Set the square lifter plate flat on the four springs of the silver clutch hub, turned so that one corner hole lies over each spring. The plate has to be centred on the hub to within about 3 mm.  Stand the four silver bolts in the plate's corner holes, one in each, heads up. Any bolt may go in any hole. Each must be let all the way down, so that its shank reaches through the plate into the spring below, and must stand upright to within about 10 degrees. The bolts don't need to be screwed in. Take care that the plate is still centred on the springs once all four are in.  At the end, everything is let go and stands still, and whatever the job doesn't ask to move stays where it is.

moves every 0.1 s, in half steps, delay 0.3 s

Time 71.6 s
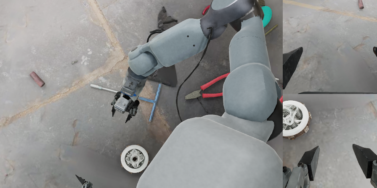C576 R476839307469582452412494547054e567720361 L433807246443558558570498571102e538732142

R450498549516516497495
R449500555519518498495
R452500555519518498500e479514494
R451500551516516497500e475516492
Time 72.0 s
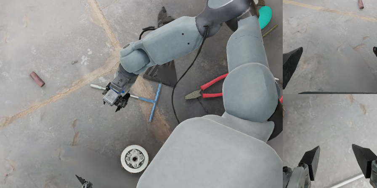C576 R467838318466588466418490556051e564720361 L433807246443558558570498571102e538732142

R452502552517518496500
R453502557519518498500
R449498558519516498500
R453500559519518498500
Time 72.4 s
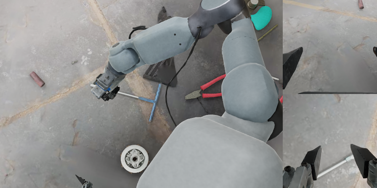C576 R457838330465592482425484565048e559722360 L433807246443558558570498571102e538732142

R450500559519518498500
R453502557517516496500
R452500558519516498500
R452506561520518496500
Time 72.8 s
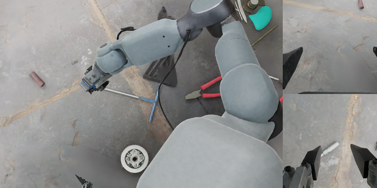C576 R448838341466594499434477571048e551724359 L433807246443558558570498571102e538732142

R456512560521518493500e376422507
R458516571525514495500
R460522574525514495500
R472534557521516493500e414494459
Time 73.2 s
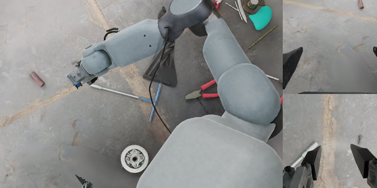C576 R439839351470594514444471577048e536720358 L433807246443558558570498571102e538732142

R471530547517512496500
R479528541514510499500
R493520526509506498500
R497518515506504498500e471502477
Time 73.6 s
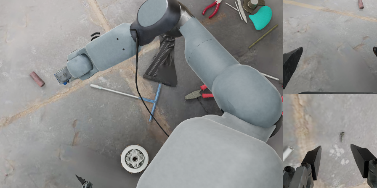C576 R431844361476592530451462578048e517714352 L433807246443558558570498571102e538732142

R494520515504504499500e470502476
R487514519507502499500
R490512516504502499500
R496514508504502499500
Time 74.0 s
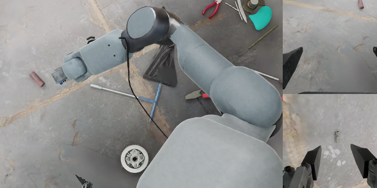C576 R429848366479591535454459579048e511717347 L433807246443558558570498571102e538732142

R496514508
R495514507503502500500
R495514509503502500500e478504477
R497510505e480500483
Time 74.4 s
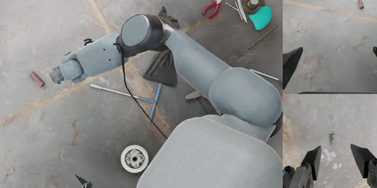C576 R427850368479590538455456578048e507718343 L433807246443558558570498571102e538732142

R495500507
R495496507
R495498504
R497498503
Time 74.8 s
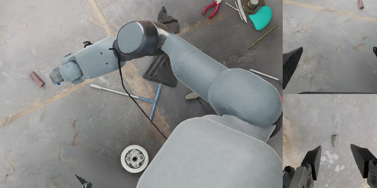C576 R427853369480590539456456578048e505719340 L433807246443558558570498571102e538732142

R497498503
hold
hold
hold
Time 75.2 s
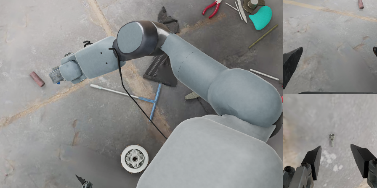C576 R427853369480590540456456578048e504719340 L433807246443558558570498571102e538732142

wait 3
R494514508500498500489
R490526516500496500489
R497526515500498497492
R504524515500500497490
R500522510500498500492
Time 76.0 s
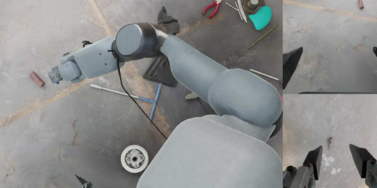C576 R425854370479589539455455577042e504720338 L433807246443558558570498571102e538732142

R505522506502498499495
R507514502
R504514499
R504516499
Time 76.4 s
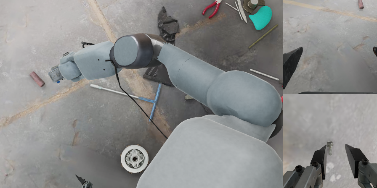C576 R424858372478589539453455576030e502724333 L433807246443558558570498571102e538732142

R506516501
R506512501499502498490
R506510501500502500490
R504510499500500500490
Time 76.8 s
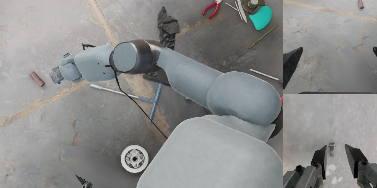C576 R424860372479589539453455576030e501727330 L433807246443558558570498571102e538732142

R505512496499500498494
R504508499499500498487
R504504502500500500490
R506504501500500500495
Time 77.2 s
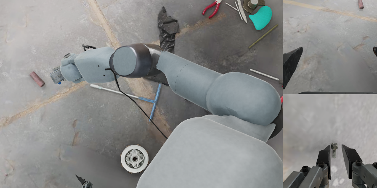C576 R424862372479589539453455576018e501729328 L433807246443558558570498571102e538732142

R506504501
R506504501
R506504501
R506504501
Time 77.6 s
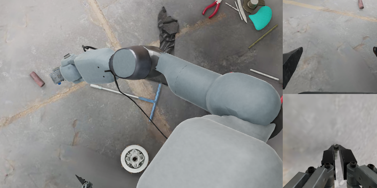C576 R424862372478589539453455576009e501729327 L433807246443558558570498571102e538732142

R506502501
R506502501
R504502499
R503502497
R503502497
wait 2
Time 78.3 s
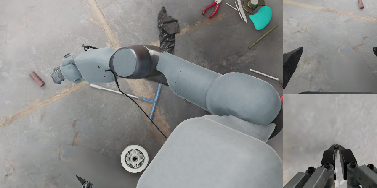C576 R424862372478589539453455576009e501729327 L433807246443558558570498571102e538732142

R502502499500502500514
R502502499500502500514
R499500498500500500511
R496500498
R497500497
R497500497
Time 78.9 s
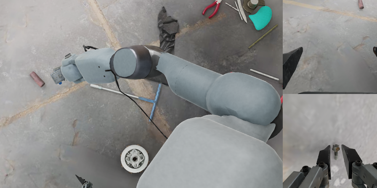C576 R425863373479589540453455576020e501729327 L433807246443558558570498571102e538732142

R496502495
R499488493500500500520
R501474489500500500520
R500464484498498501515
